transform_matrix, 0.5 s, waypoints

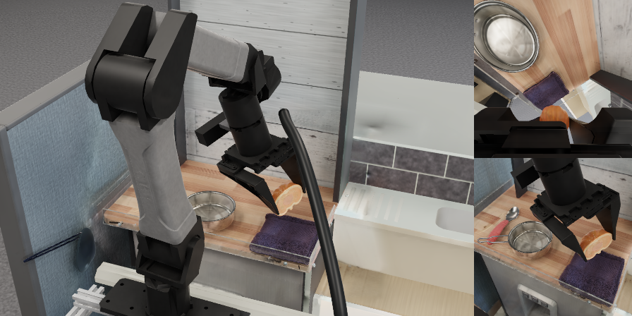R 231 -105 93, 18 -26 -95, 84 -47 28, 58. Camera -602 -344 647, 81 32 -49, 37 -93 0
matrix: 0.516 0.838 0.177 0.231 0.846 -0.467 -0.258 -0.105 -0.134 0.283 -0.950 0.093; gripper: 0.058

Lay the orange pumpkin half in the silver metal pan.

matrix: 0.573 0.625 0.530 0.247 0.573 -0.768 0.286 0.012 0.586 0.139 -0.798 0.087; gripper: 0.054
